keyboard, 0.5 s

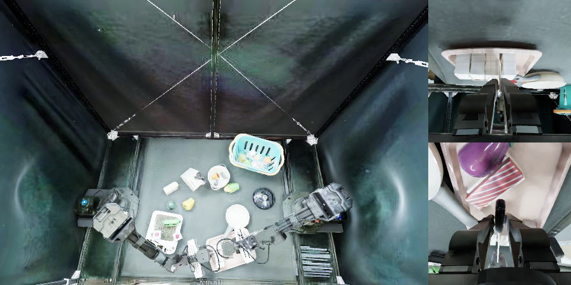R 116 1182 39, -37 92 -9, 28 1 -96, 11. L 8 1186 11, 75 62 22, -28 0 96, 1. Camera 1244, 2 90 44, 100 -2 0

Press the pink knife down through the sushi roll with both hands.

R> a1 x11 L> s1 x1
